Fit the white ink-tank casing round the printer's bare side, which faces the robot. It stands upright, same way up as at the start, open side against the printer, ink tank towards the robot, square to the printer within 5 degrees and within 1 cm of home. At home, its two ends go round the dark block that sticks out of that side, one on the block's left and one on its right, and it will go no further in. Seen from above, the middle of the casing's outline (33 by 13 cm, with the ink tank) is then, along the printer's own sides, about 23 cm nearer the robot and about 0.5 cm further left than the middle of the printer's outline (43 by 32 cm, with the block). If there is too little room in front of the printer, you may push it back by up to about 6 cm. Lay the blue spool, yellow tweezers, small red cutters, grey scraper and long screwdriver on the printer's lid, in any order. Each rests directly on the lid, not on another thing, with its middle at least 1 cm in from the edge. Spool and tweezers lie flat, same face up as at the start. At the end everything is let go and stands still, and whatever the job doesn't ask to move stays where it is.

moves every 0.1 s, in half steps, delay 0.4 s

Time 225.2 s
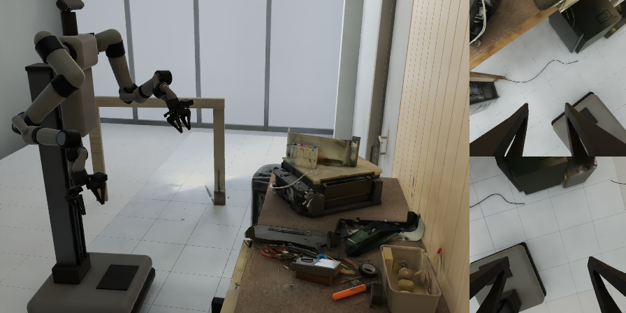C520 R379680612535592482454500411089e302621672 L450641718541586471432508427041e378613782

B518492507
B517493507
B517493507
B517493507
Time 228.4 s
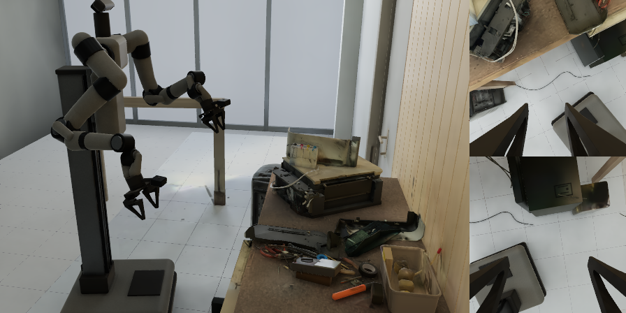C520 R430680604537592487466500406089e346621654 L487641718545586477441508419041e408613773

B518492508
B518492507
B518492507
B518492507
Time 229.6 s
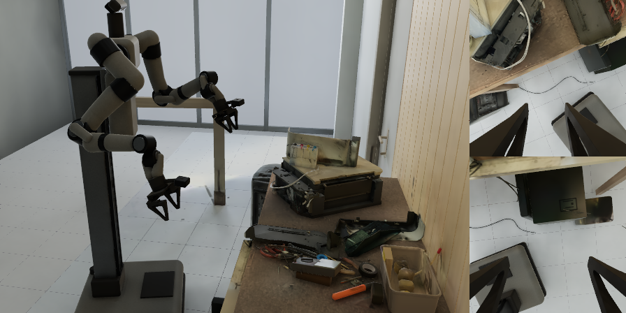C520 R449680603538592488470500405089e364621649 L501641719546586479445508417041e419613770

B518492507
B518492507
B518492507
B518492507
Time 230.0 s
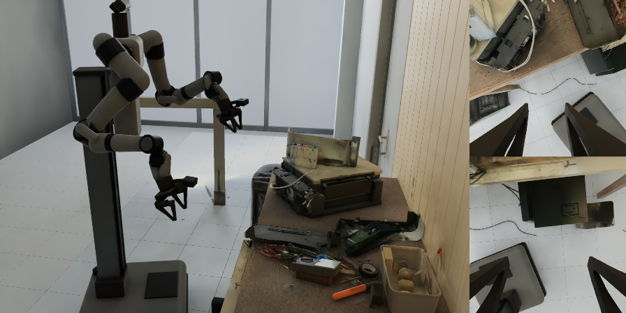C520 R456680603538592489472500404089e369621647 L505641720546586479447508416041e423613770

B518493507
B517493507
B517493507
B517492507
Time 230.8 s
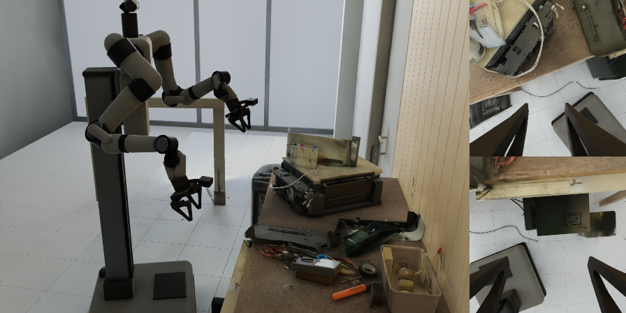C520 R468680603538592490475500403089e381621644 L515641721547586481449508414041e431613768

B518492507
B517492507
B517492507
B517493507
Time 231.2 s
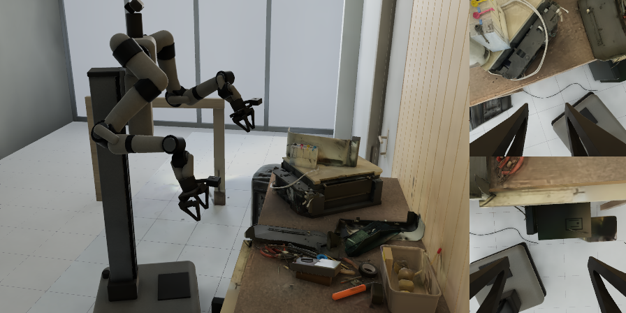C520 R475680603538592491476500403089e387621643 L519641722547586482451508413041e435613768

B518493507
B518493507
B518492507
B518492507
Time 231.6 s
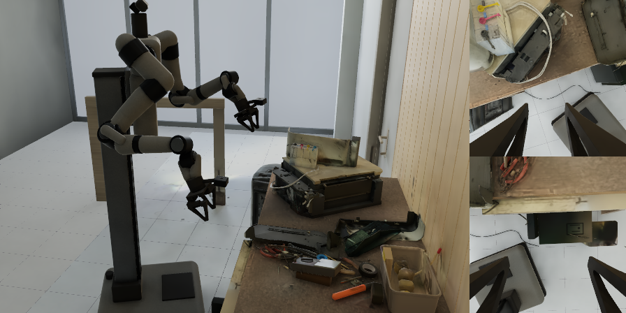C520 R481680603539592491478500403089e392621642 L524641722547586482452508413041e439613767

B517492507
B517492507
B517492508
B518492507
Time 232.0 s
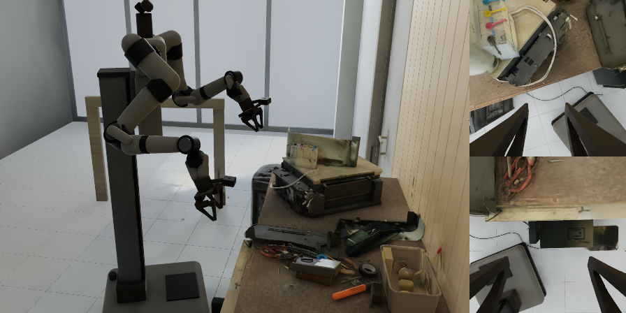C520 R488680603539592492479500402089e398621641 L529641723547586483453508412041e443613767

B518492507
B518492507
B518492507
B517492507
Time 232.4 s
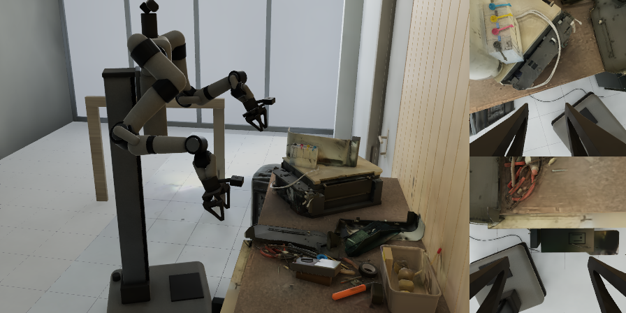C520 R494680604539592493481500402089e404621640 L533641724548586484455508411041e446613767

B517493508
B517493507
B517493507
B518492507
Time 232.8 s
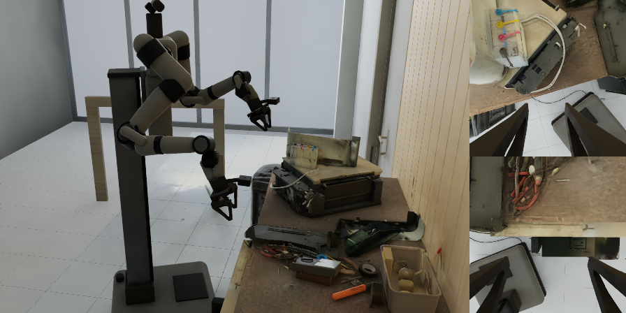C520 R501680604539592493482500402089e410621639 L538641725548586485456508411041e450613766

B518492507
B518492508
B518492507
B517492507
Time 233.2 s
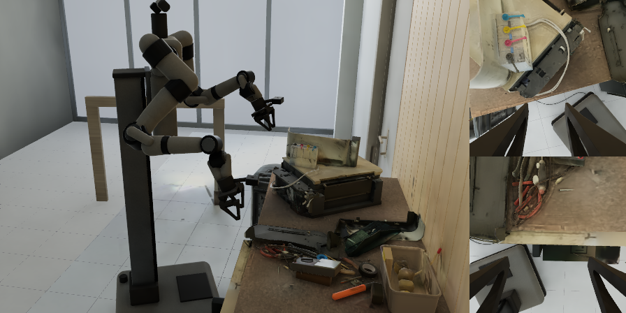C520 R507680605539592494484500401089e416621638 L542641727548586485457508410041e454613766

B517492507
B517492507
B517493507
B518493507
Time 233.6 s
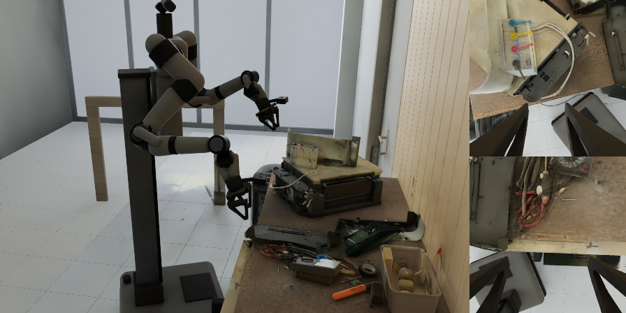C520 R514680605539592494485500401089e422621637 L547641728548586486459508409041e458613766

B518493508
B518493507
B518493507
B518493507
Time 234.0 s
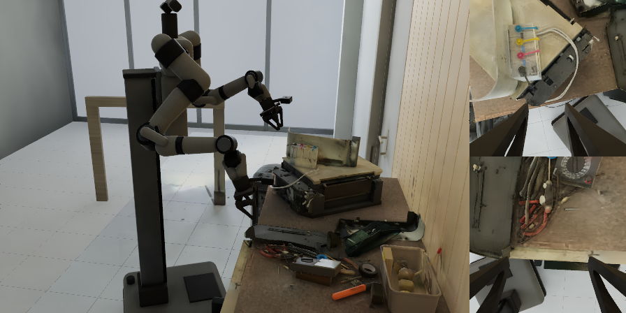C520 R520680606539592495487500401089e428621636 L551641729549586487460508409041e462613766

B517493507
B518493507
B518493507
B518493507
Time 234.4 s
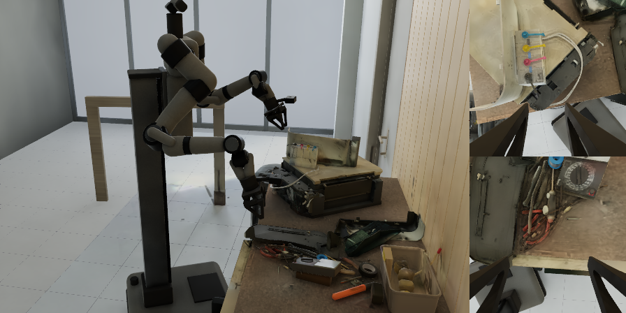C520 R527680607539592496488500401089e434621636 L556641730549586488462508408041e466613765

B518493507
B518494507
B518494508
B518494508
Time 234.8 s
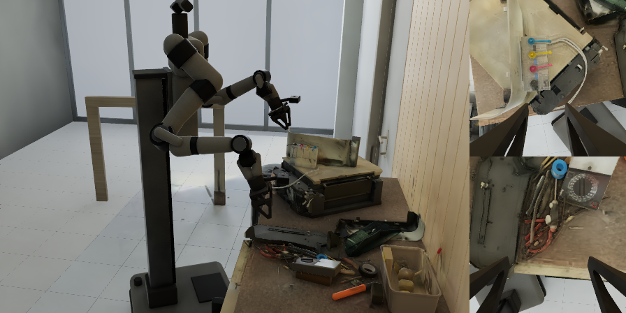C520 R533680607539592496490500400089e440621635 L560641731549586488463508407041e470613765

B518494507
B518494507
B518494507
B518495507
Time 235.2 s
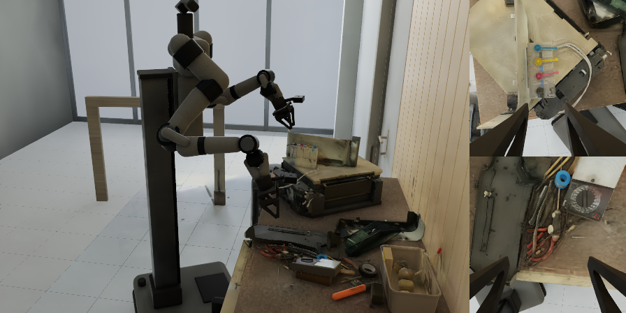C520 R539680608539592497492500400089e446621635 L565641733549586489465508407041e474613765

B518495507
B518495507
B518494507
B519494507
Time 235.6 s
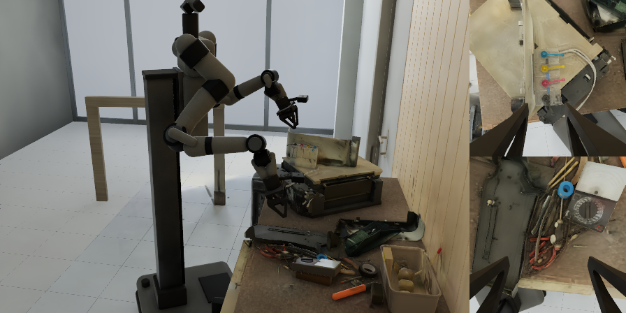C520 R546680609539592498493500400089e452621634 L569641734549586490466508406041e478613765

B519494507
B519494507
B518494507
B518494508
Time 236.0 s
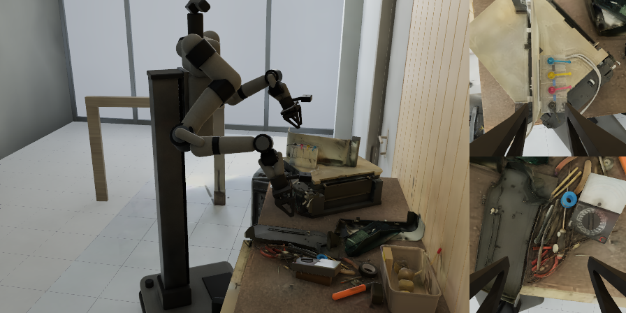C520 R552680611539592498495500400089e457621634 L573641736549586491468508406041e481613766

B514496505
B509498503
hold
hold
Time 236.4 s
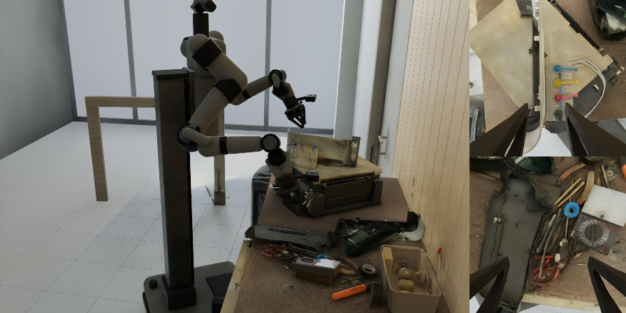C520 R558680612540592499496500400089e463621634 L578641737550586492469508405041e485613766

hold
hold
L507508498
L513518499
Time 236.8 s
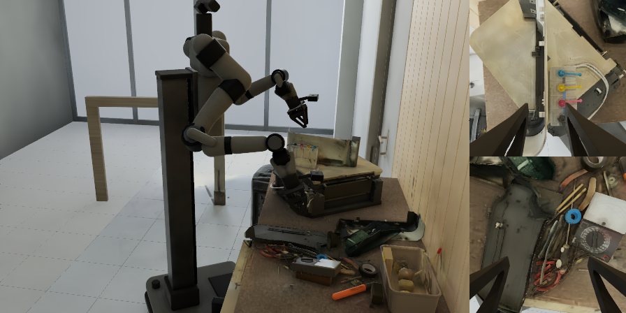C520 R561680613540592499497500400089e466621634 L580641738550586492469509405041e487613766

L527540495503502499491
L537554492503504499491
L536558494502502501494
L533552497e517498483
L529540491e512504479
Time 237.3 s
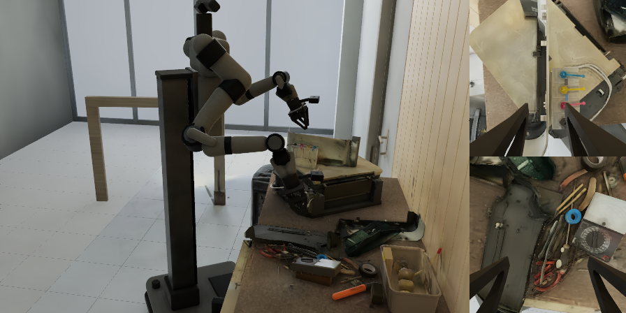C520 R561680613540592499497500400089e466621634 L583645738550586493470510405036e488613766

L521532484
L509526486
L505516491
L505506493498502499470
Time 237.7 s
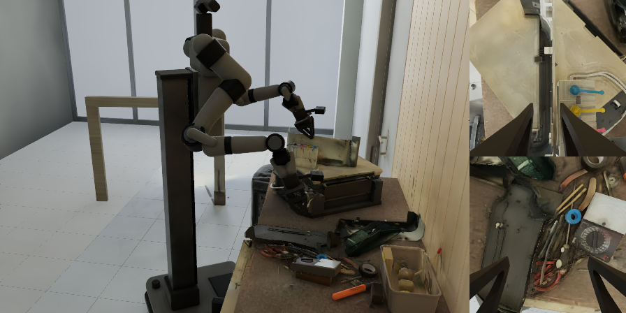C520 R561680613540592499497500400089e466621634 L589656739550586495470512405030e491611765

L503502492500502500470
L502498494500502500486
hold
hold
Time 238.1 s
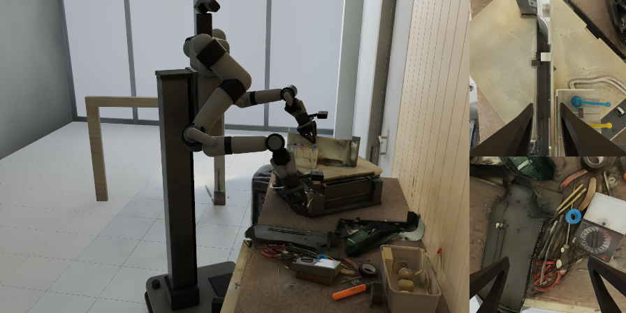C520 R561680613540592499497500400089e466621634 L591660738549587494470510405015e492611764

hold
hold
hold
hold
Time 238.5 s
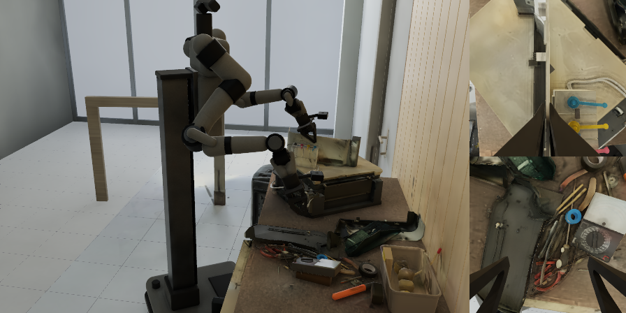C520 R561680613540592499497500400089e466621634 L591660737549587493469510406004e493611764

hold
L501488498
L501476498
L489460494501506498497
L483446487499512497497
L457458473497526497497
L433478462497536497497
L409496458496544499497
L401498463499544497497
